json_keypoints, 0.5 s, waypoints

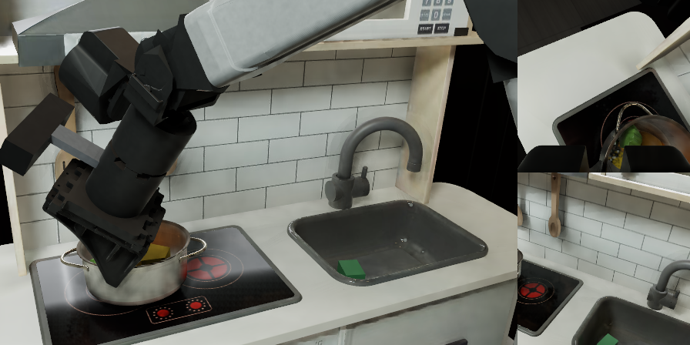R 389 253 58, 38 38 -84, 86 -49 17, 5. Camera -120 342 384, 83 -40 -38, -42 -91 4
{"arm": {"points": [343.5, 207.2, 159.3, 378.6, 259.0, 56.3, 399.7, 247.0, 60.3]}}

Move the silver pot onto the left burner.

{"arm": {"points": [354.0, 221.9, 149.3, 398.7, 276.3, 51.6, 415.5, 266.2, 55.7]}}
